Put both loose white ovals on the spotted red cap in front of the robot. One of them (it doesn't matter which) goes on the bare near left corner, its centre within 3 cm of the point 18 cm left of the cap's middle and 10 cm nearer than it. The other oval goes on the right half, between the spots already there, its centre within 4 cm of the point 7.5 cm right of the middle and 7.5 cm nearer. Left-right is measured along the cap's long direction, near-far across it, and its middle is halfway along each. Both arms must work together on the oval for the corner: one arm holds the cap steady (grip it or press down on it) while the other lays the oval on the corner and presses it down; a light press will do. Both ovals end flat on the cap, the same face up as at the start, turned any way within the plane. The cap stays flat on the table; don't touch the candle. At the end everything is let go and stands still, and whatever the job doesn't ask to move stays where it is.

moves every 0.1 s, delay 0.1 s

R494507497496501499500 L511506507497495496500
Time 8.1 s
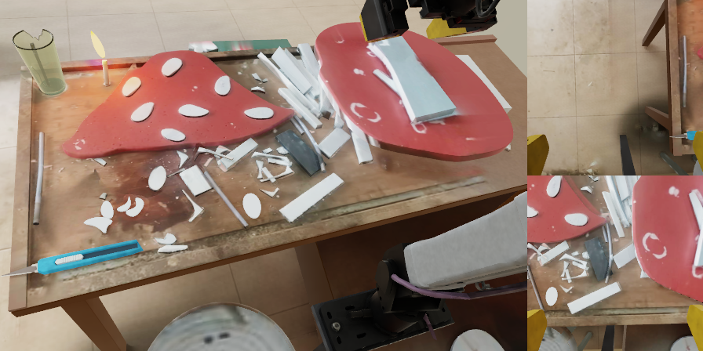C552 R555566360484588544595501531094 L386565311487590542594498533095

R488515493492502498500 L523512513494489493500
R482522490489503498500 L532517519492486491500
R482528487487504498500 L532519518491482491500
R486527487488506498500 L527517515492481493500
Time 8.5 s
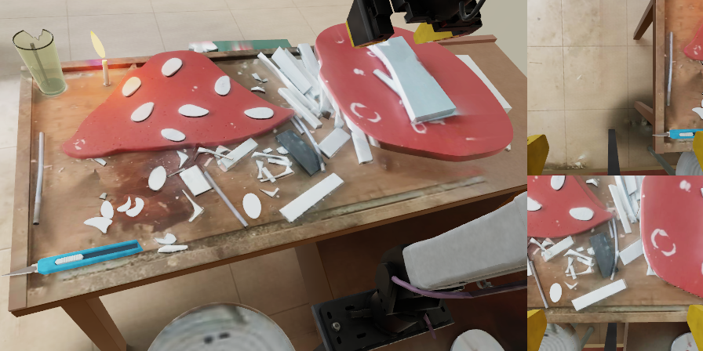C552 R549570358485591538594502533094 L397570317492593536592493538095

R487526487489506497460 L526515514493480494475
R486525487490506497460 L527515515493480494475
R485526488490506497464 L528516516493481495486
R485527488490506497485 L529518516492481495500
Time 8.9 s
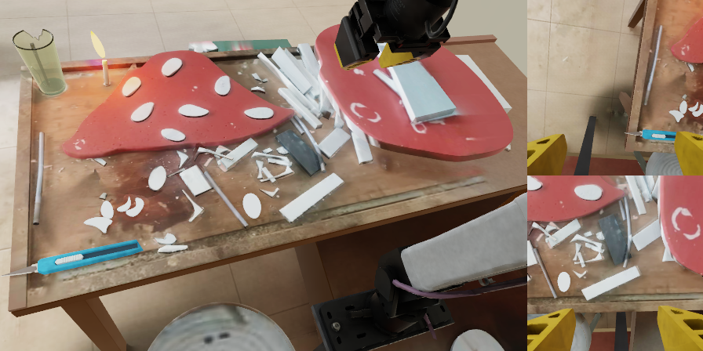C552 R544577354488595529595503530048 L408575323494596528586490551070

R486527489490507497492 L529519516492481495500
R485526490491507497500 L529518516492481496500
R485526490491507497500 L529519515492481496500
R485526490491506496500 L530519515492481497500
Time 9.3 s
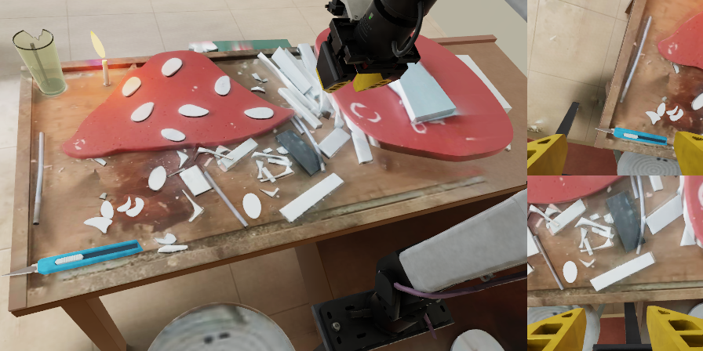C552 R538585350491598520596503527040 L419582330497598519577490563070

R486526490491506496500 L529520514491481497500
R486527490491506496500 L529521514491481497500
R487527489491506496500 L529522513490481498500
R487527489491506496500 L530522512490482497500
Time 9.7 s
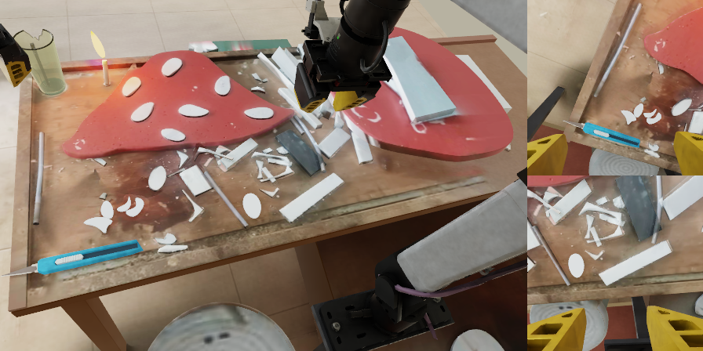C552 R533592347494599511597503524040 L430589337498599512566492574070

R487528489491506496500 L532523511490482497500
R486528489491505496500 L532524509489483497500
R486528488491505496500 L532525508488483497500
R486528487493505497500 L532527507490483498500
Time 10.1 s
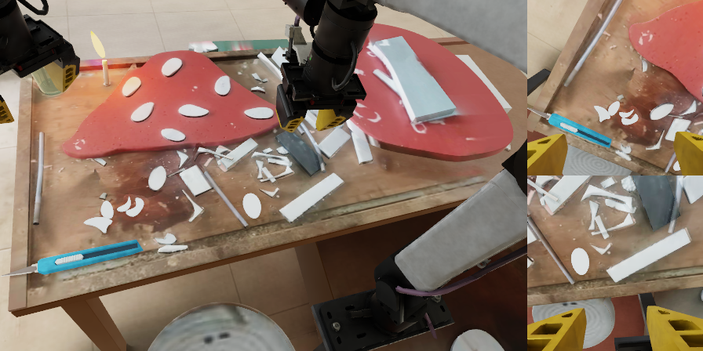C552 R528601344499600504598501520040 L441596343501600505555495583070

R487529487495505498500 L531528506492482499500
R488528487497505499500 L531528505494482500500
R487529489498506499500 L531529508497481500500
R487529490499506500500 L531531510498481500500
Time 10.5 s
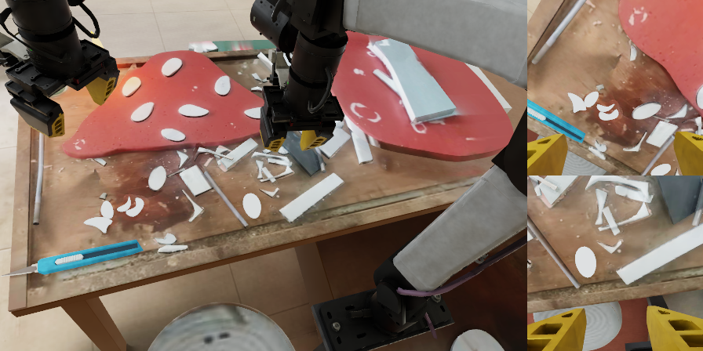C552 R524609341500600502598500518040 L452605347501600501542499591070

R487530490499506500500 L530533509498481501500
R488529490499506500500 L528534508497481501500
R489527492499505500500 L524533506498481501500
R491524493499505500500 L519530504498483501500
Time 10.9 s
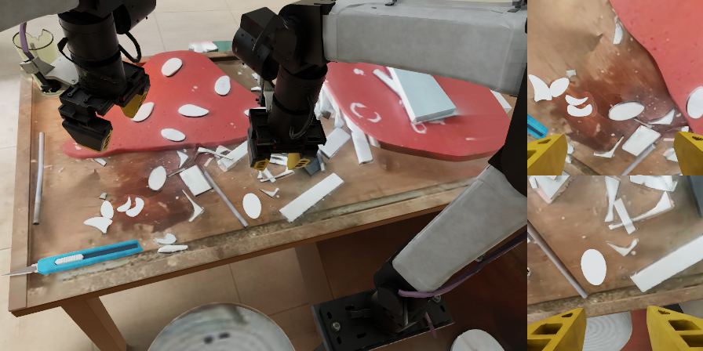C552 R520618338500600502599500514040 L462615350502600500527499596070

R494519494499504499500 L513523502498486501500
R496515495498504499500 L508522498497488501500
R497514494498503499500 L505522495496489501500
R499513494498503498500 L504522493496490501500
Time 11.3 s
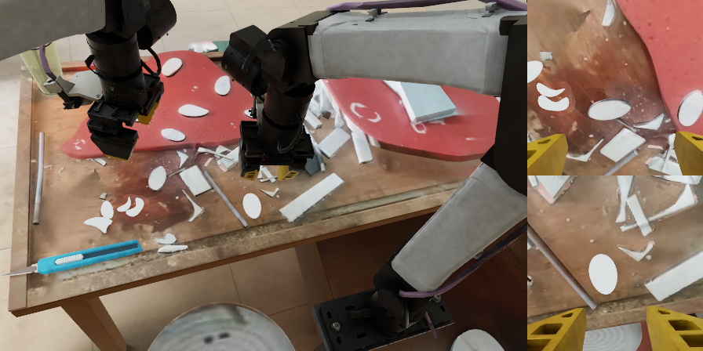C552 R518622338498600502599502511040 L466619352503600503515497599070

R500512492498502498500 L503522492495492502500
R500511493498502498500 L503520491495493502500
R501511493497502498500 L503519492495494502500
R502511493497502498500 L502520490495494502500
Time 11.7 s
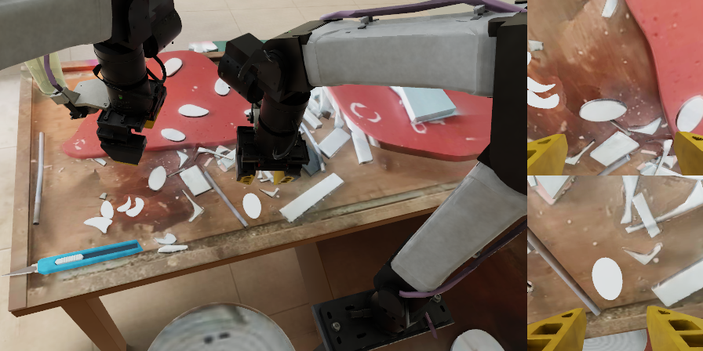C552 R517625337498600503600502509040 L468622352503600504509496600070

R502510492497502497500 L502521490494494502500
R502508492497501497500 L500519489494495503500
R502507493497501497500 L499515491494497503500
R504505494497501497500 L498513490494498503500
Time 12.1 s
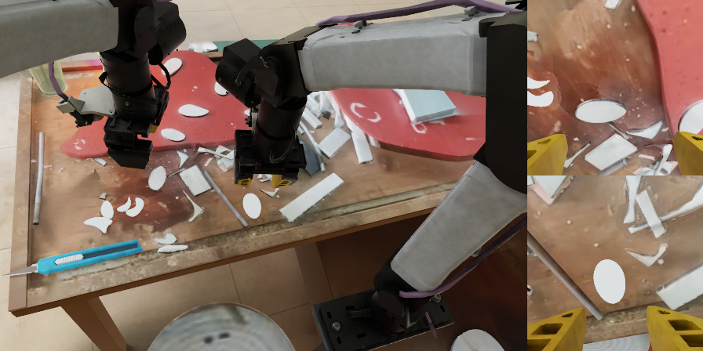C552 R516626337498600503600502509040 L469624352503600504504496600070

R504505493497501497500 L497512490494499503500
R505504493497500497500 L497511490495499503500
R505504493497500497500 L497510490495499502500
R505504494498500498500 L497510491495500502500
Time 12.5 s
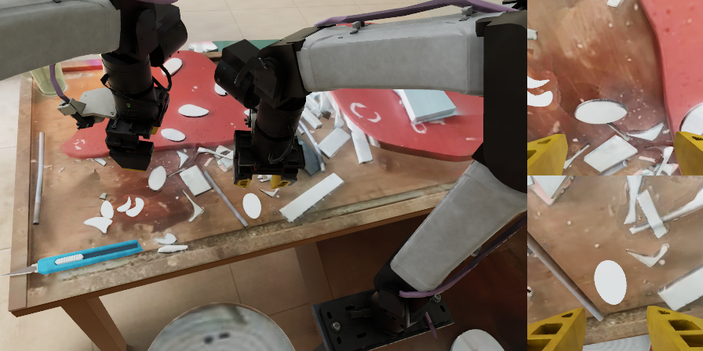C552 R516627337498600502600502508040 L469625352503600503504497600070

R504503494 L497508492496500502500
R503501496 L497505494497500502500
R501499498 L498501495
L499499497
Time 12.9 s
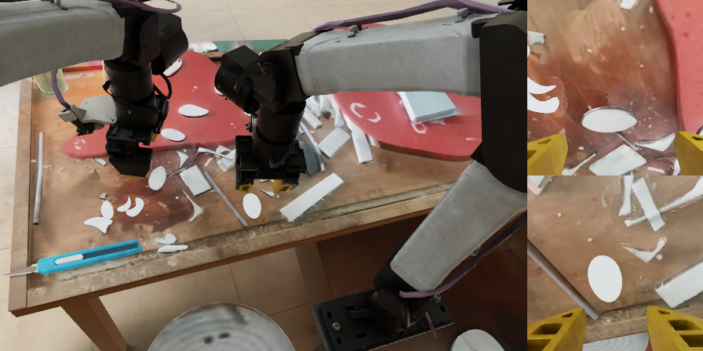C552 R517628335500600501600500508040 L468628350501600499503501600070

L499499499
hold
hold
hold
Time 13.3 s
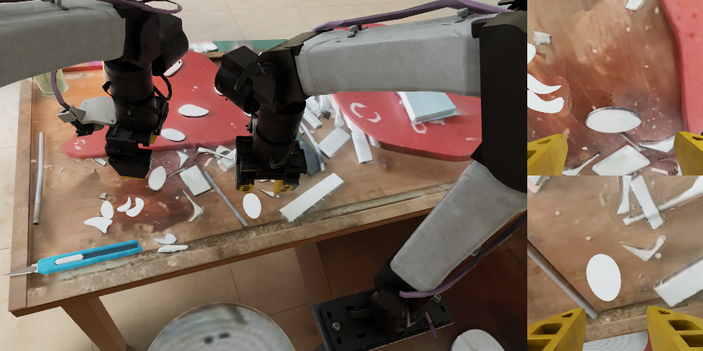C552 R517628335500600500600500508040 L468628349501600499503501600070

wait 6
R496509502500501500500 L507508499
R493516503500503500500 L513515497
R492518503 L514516497
R494523502 L513520498
R495523502 L509520501
R496522502500502500500 L507519502
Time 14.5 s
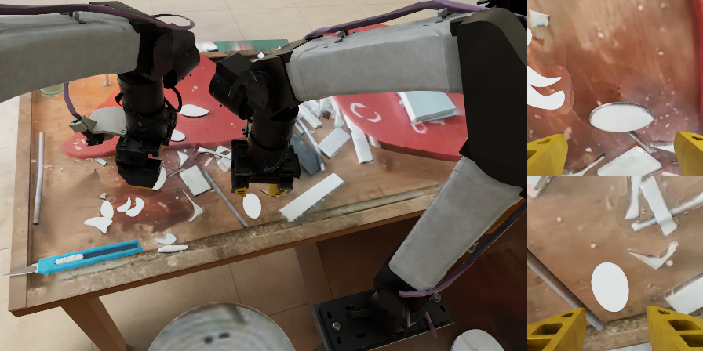C552 R516632336500600500600500506040 L472632347500600498504502600070

R496517502 L506515503
R497515502 L505512504
R497514502 L504511504
R499516501 L503512503
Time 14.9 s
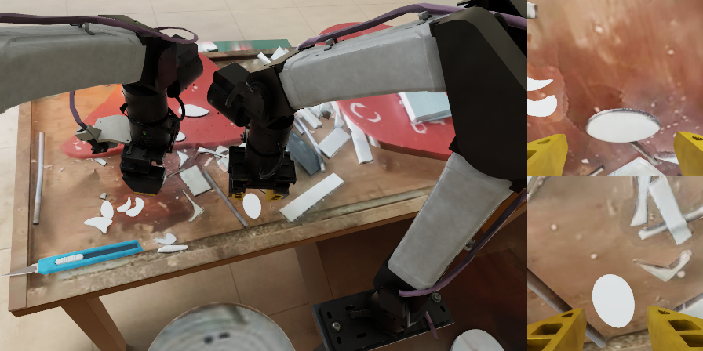C552 R515636336500600501600500505040 L473635347500600498504502600070

R499515500 L502512502
R499515500 L502513502
R499515500 L502513502
R500513500 L502510503
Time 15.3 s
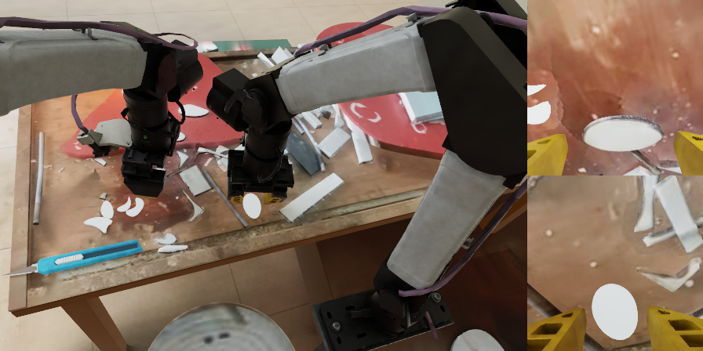C552 R514638336500600501600500505040 L473638347500600498504502600070

R500510499 L502508502
R500507500 L502506503
R500507500 L502505502
R500507499 L502504502
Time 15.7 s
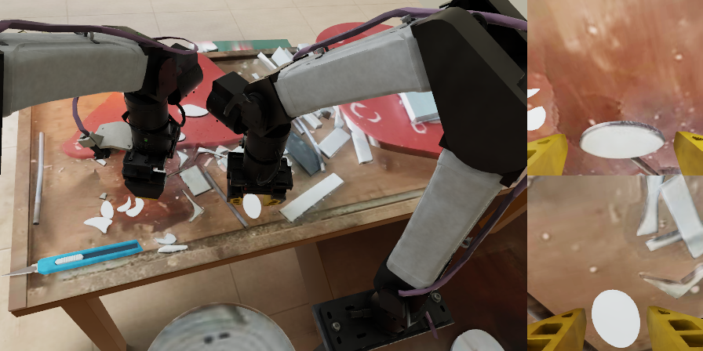C552 R514639336499600501600501505040 L473639348500600499504501600070

R501507499 L502505501
R501506499 L502504501
R501505499 L501503500
R501505499 L501502500
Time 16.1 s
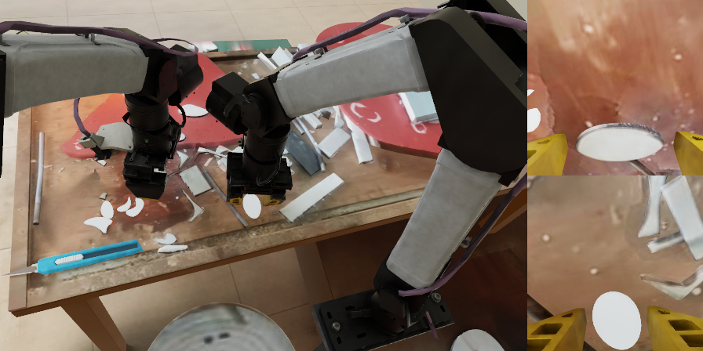C552 R514639336499600501600501505040 L473639348500600499503501600070

R501506499
R501505499
R501505499
R501505499
R501505499
R501506499
R501505499
R501505499
R502505499499500499494 L500501500499500499494
R501505499499500499494 L500501499499500499494
R501505498499500499488 L500501499499500499488
R502505498499500499488 L500501500499500500488
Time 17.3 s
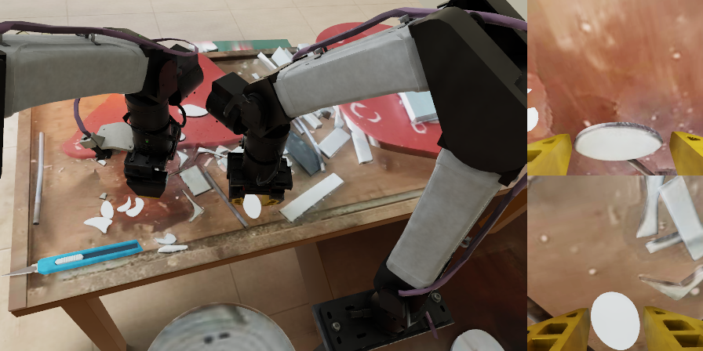C552 R514639337500600501600500505031 L473639348501600499503501600060

R502505498499500499488 L500501500499500500488
R502505498499500499488 L499501499499500500488
R502505498499500499494 L499501499499500500488
R502505498499500499494 L499501500499500500494
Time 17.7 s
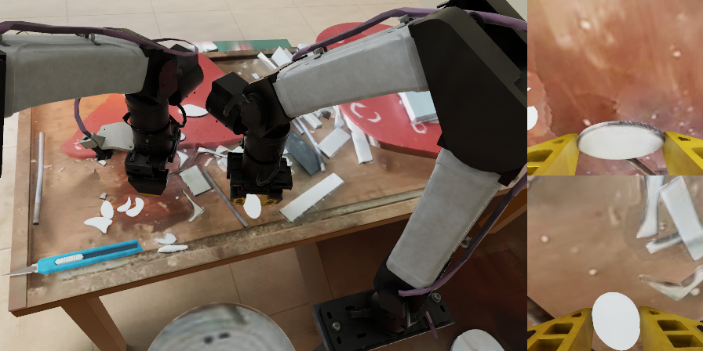C552 R514640337500600501600500505030 L473639348501600499503501600054

R502505498499500499494 L499501500499500500494
R501496500499500499504 L498494500500500500494
R500486503 L497487501500500500504
R497477513499498499500 L493478503500505501500
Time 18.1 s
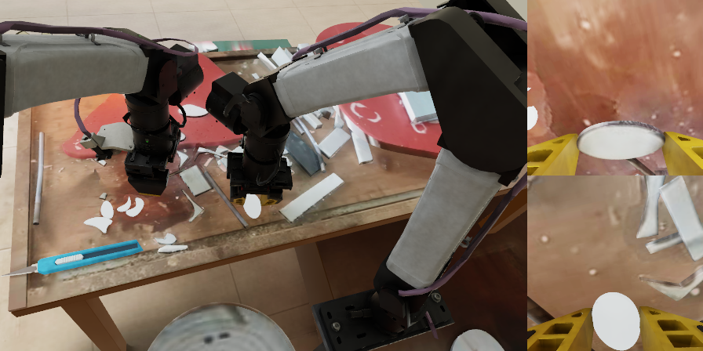C552 R514639336500600501600500505030 L473639348501600499503501600054

R493468523500497500500 L489470506500511500500
R489467534500494501500 L483465509500518500500
R492471537500492500500 L476463513500522500500
R493479537499490498500 L471466513500525500500
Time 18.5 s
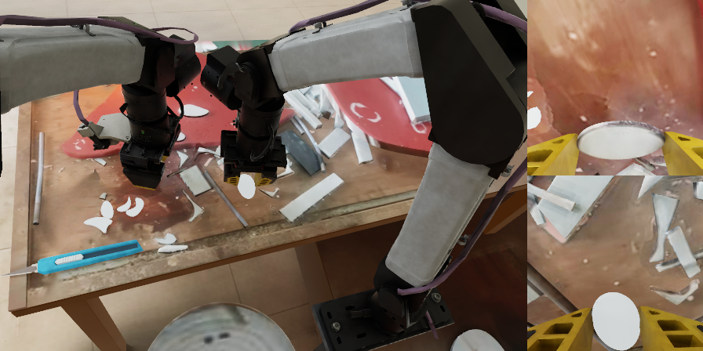C552 R510632346498600502600502506030 L470634351501600499516501599054

R494483536498489498500 L469470513500528500500
R493485538499488498500 L469476511500529501500
R493486540499488499500 L470478512500530501500
R492489540499488499500 L470480513500531501500
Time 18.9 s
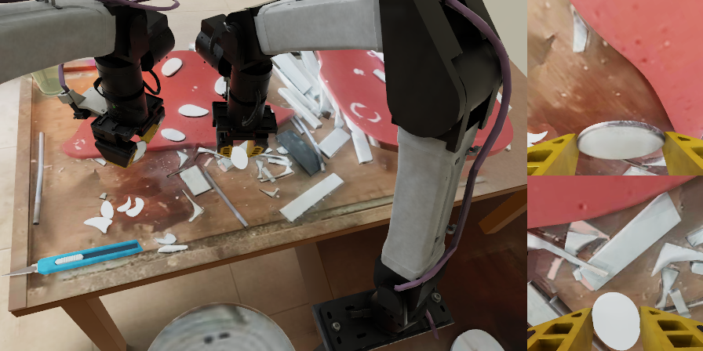C552 R506629359499600501599501514030 L461630356501600498540501592054

R492491540499488499500 L470481514501531500500
R493494539499488499500 L469484514501530500500
R494495535499489499500 L471485513501528500500
R498494526499491499500 L479485511501523500500
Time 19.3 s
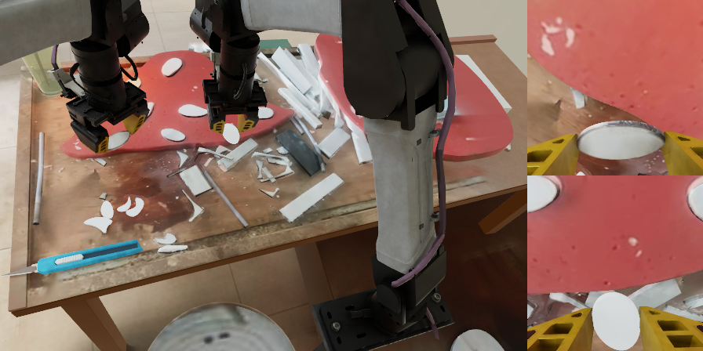C552 R502630373499600501597501523030 L452630360501600497562502578054

R499494520499492499500 L483486509502522500500
R500494517499492499500 L486486507502520500500
R499495518500493500500 L486486507502518500500
R500495515500494500500 L487485508502514500500
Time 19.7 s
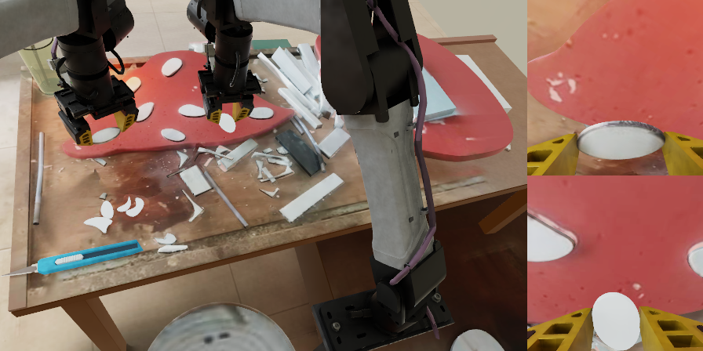C552 R500631379499600500596501529030 L448631362500600496576502565054

R502495512500494499500 L488485507503513500500
R502495511500495499500 L490485506503512500500
R501495511500495500500 L491485505503512500500
R501496511500495500500 L491486506503511500500
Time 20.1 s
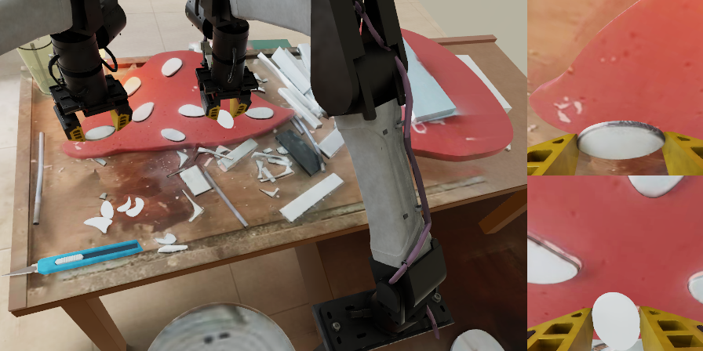C552 R499633382500600500595500533030 L445631364500600496583502556054

R502496511500495500500 L490487506503510500500
R502495511501496500500 L491486507503509500500
R503493508501497500500 L493485506503506500500
R503492506 L495484506504504500500
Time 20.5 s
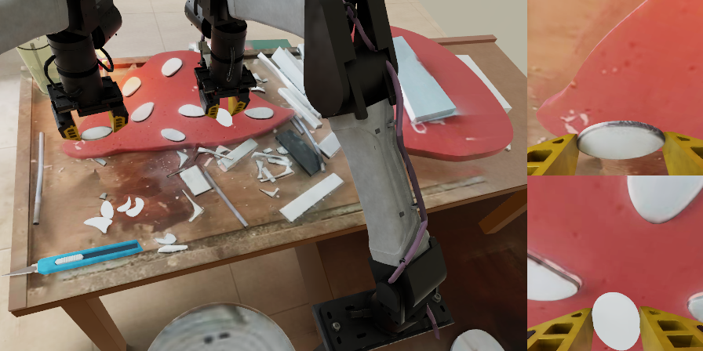C552 R499634384500600499594500535030 L444632364500600495588502548054

R503491504 L496483504503502500500
R503492504 L496483504503501500500
R503492504 L496483504503501500500
R503492504 L496483504503501500500
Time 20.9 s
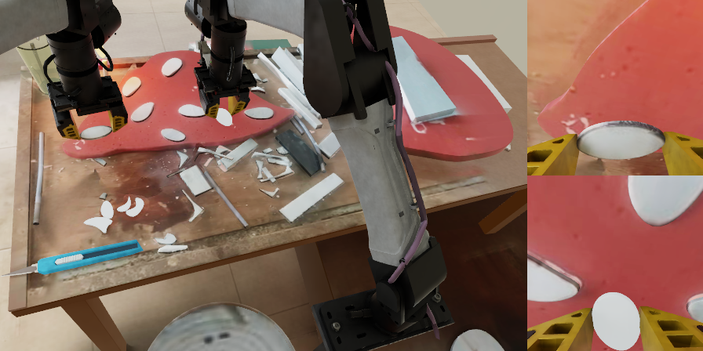C552 R499634384500600499593500536030 L443632365500600495588502547054

R503493504 L496485503503500500500
R502495503 L497488502
R501497501 L499490501
R500497500 L500490501
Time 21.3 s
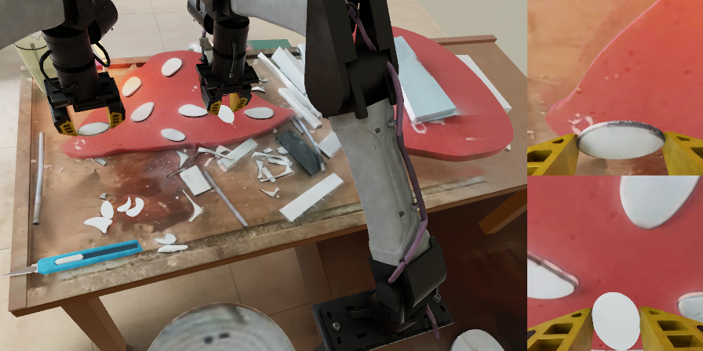C552 R500632385499600500593501536030 L443631365500600496588502547054

L500490502
L500490502
L500491502
L500492502
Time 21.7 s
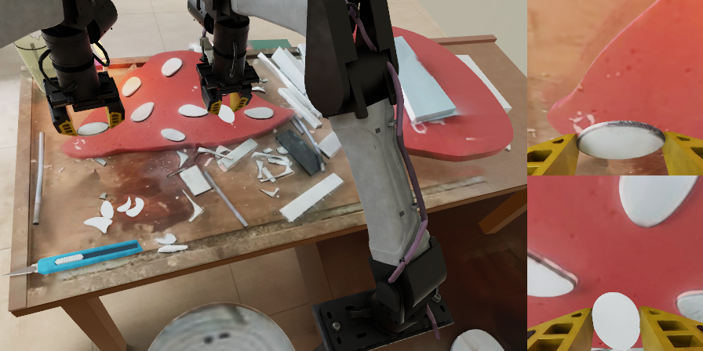C552 R500632385500600499593501537030 L443629365500600496588501547054

L500495502
hold
L500503500
L500503500
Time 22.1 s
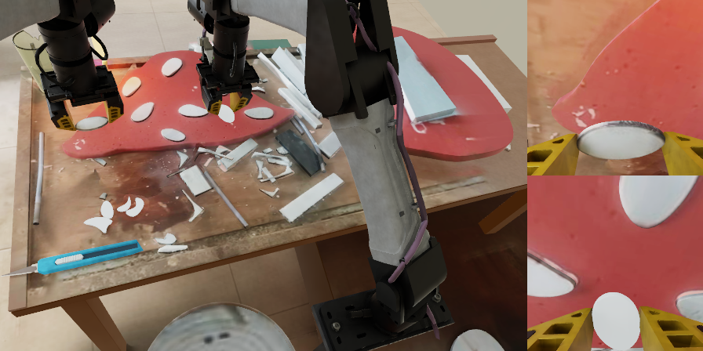C552 R500632385500600500593500537030 L442627365500600498588500547054

L500503500
L501503500
L501503500
L501503500
L500503500
L500503500
L500503500
R501503500500500500506 L500506500500500500506
R501506499 L499509501
R501509498 L498512500
R501512497 L497512500
R502510497500500500514 L497512500
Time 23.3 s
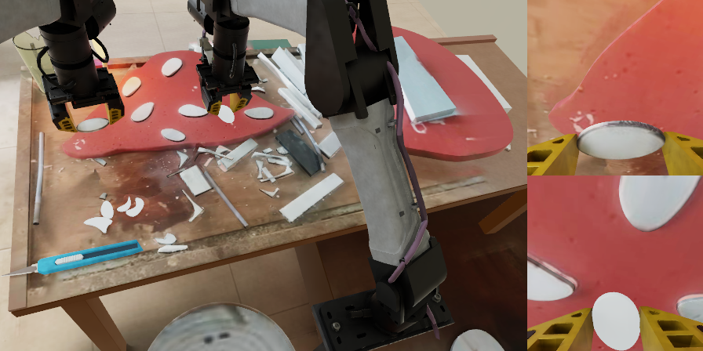C552 R500634385500600500593500537030 L442630366500600498588500547054

R501507499500500500512 L497511500
R501504499500500500507 L497511501
R501502499 L497511500
R501505499 L497510500
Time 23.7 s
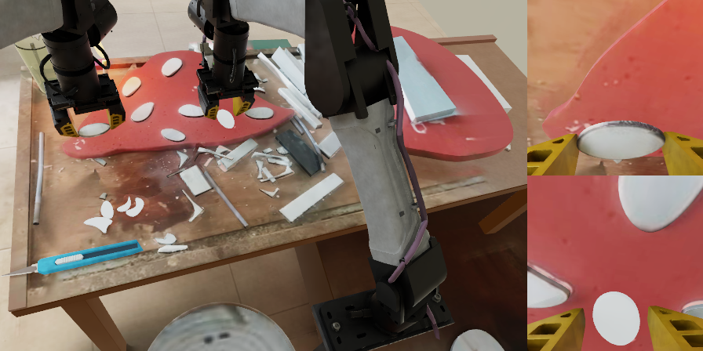C552 R500635385500600500593500537042 L442632366500600499588500547054

R501508499 L497510499
R501510498 L497509499
R501511498 L497508500
R501510497 L497508500
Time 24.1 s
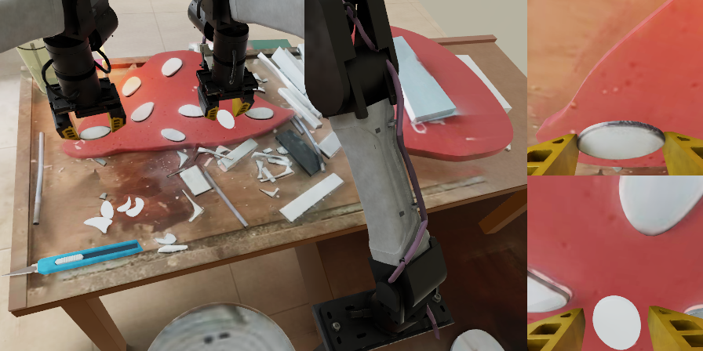C552 R500636385499600500593500537042 L442634366500600499588500547054

R502509497 L497509499
R503509496 L497508498499500500514
R503509496 L497507498499500500512
R502509496 L497505499499500500507
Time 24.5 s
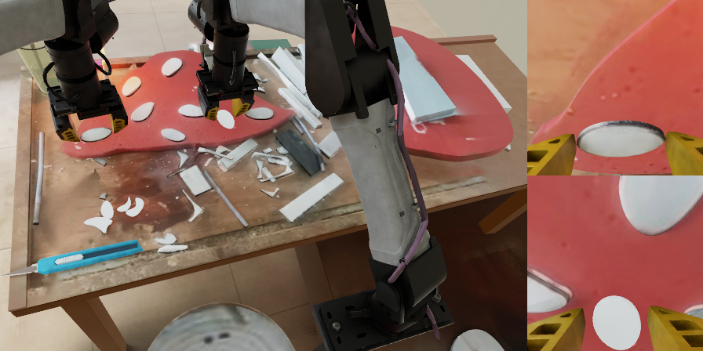C552 R500636385499600501593500537042 L442635366501600499588500547066

R502509496 L497504499
R502509497 L497504498
R503509497 L497504499
R502509497 L497498498
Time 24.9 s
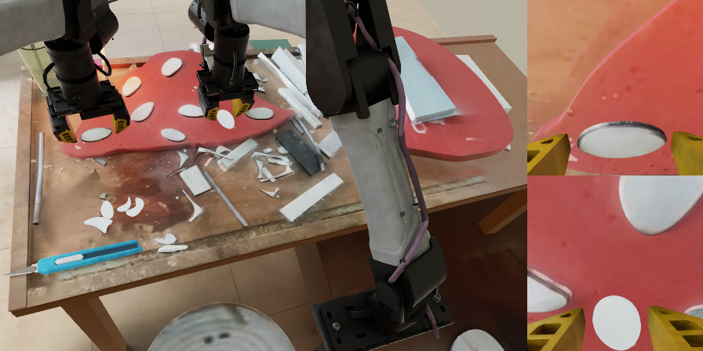C552 R500636385499600501593501537042 L442636366501600499588500547066

R502509496 L498491499
R502509497 L498489499
R503509497 L499487499
R502509497 L500490498499501500460
